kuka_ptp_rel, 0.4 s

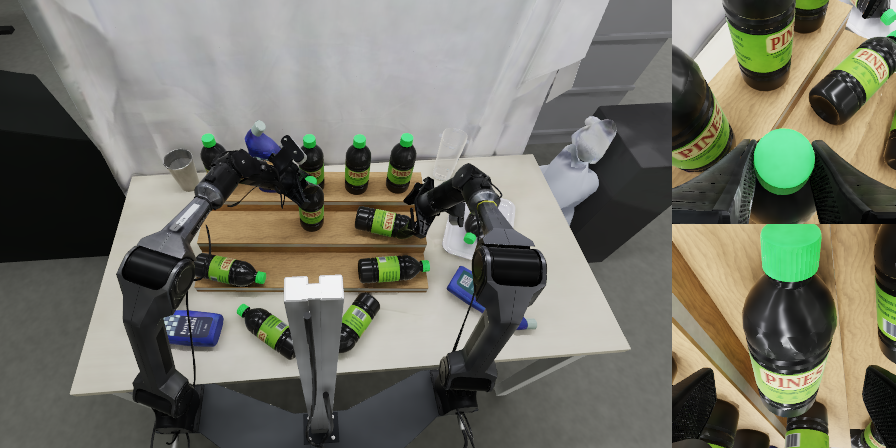R joints -8 102 -76 33 61 84, 391 -243 173, 24 45 -86, -95 31 -10, 86. L joints -22 112 -99 -40 49 60, 440 3 263, 35 -64 -68, -89 -45 -3, 30. Camera -159 -22 976, 56 -4 -83, -6 -100 0

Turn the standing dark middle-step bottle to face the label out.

R: GRIP(86.3)
L: PTP_REL {A1 0.14, A2 0.74, A3 0.74, A4 -0.19, A5 0.13, A6 0.63}
L: GRIP(1.8)
